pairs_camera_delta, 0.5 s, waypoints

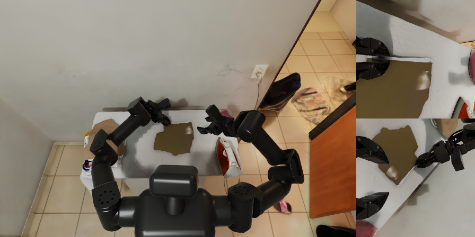R 140 32 1152, -45 -4 89, 66 -69 30, 64. L -65 27 1332, 50 38 78, 20 82 -53, 9. Camera 1178, -1 -53 -85

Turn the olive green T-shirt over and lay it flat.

R: position x=-55 y=-28 z=+59 rotation rx=-5.6 ry=-7.0 rz=-21.3 grip=-21 | L: position x=-12 y=-9 z=-1 rotation rx=+0.7 ry=+2.7 rz=+4.4 grip=-9
